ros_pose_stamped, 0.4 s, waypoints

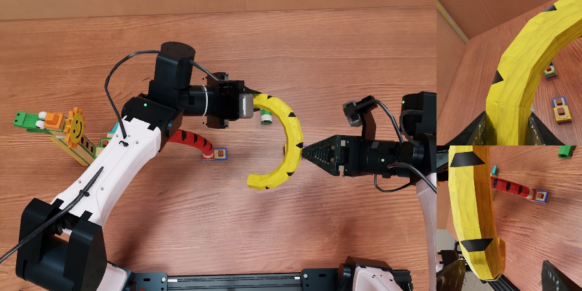R 232 -150 263, 28 76 -58, 23 -64 -73, 55. L 344 -46 258, 14 -93 -35, -90 3 -43, 28. Camera 19 24 908, 34 1 -94, -2 -100 -1
right_pose: {position: {x: 0.2318, y: -0.1503, z: 0.2631}, orientation: {x: -0.888, y: -0.042, z: -0.179, w: 0.422}}
right_gripper: {position: 0.0548}
left_pose: {position: {x: 0.3437, y: -0.0457, z: 0.2577}, orientation: {x: 0.476, y: -0.669, z: 0.509, w: 0.259}}
left_gripper: {position: 0.0281}

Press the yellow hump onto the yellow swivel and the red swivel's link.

right_pose: {position: {x: 0.2311, y: -0.1477, z: 0.2693}, orientation: {x: -0.880, y: -0.055, z: -0.186, w: 0.434}}
right_gripper: {position: 0.0537}
left_pose: {position: {x: 0.3406, y: -0.0481, z: 0.2333}, orientation: {x: 0.484, y: -0.670, z: 0.483, w: 0.289}}
left_gripper: {position: 0.0000}
